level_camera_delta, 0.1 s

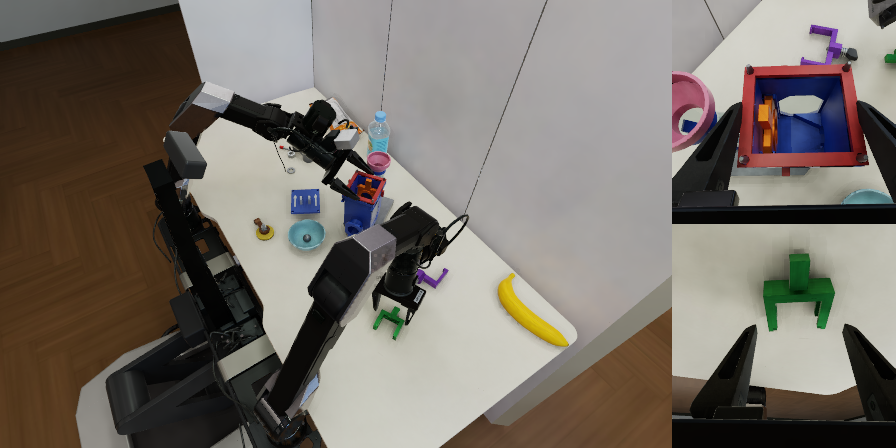R 121 778 395, -7 98 -21, 86 -5 -51, 69. L 61 657 669, 79 50 -35, -41 1 -91, 87. Camera 831, 0 77 64, 100 0 0

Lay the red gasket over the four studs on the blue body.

R500500500500500500501 L500500499500500501459
